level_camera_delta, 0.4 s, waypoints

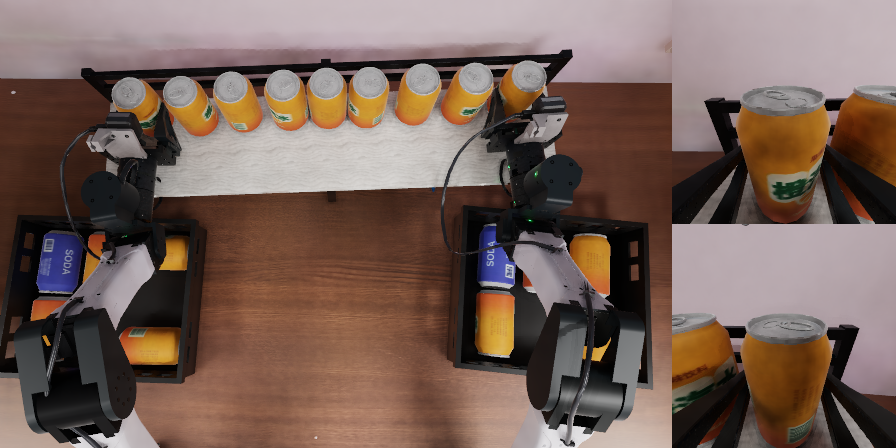R 293 686 355, -7 0 100, 100 0 7, 65. L -334 687 332, 1 1 100, 100 -1 -1, 66. Camera 849, -1 98 19, 100 1 0

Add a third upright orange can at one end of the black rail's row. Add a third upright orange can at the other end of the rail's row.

R500500499501499500459 L500502500501500501515
